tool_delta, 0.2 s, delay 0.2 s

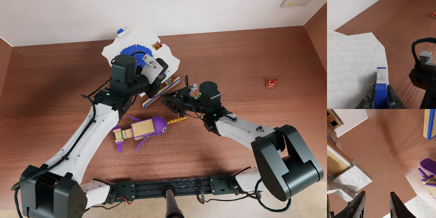R 1 637 261, -92 26 29, 6 83 -55, 23. L -5 562 320, 67 49 56, 64 0 -77, 9. Camera 786, 0 95 32, 100 0 0

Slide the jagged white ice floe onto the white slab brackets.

R505486489501504494501 L500500502501500500515
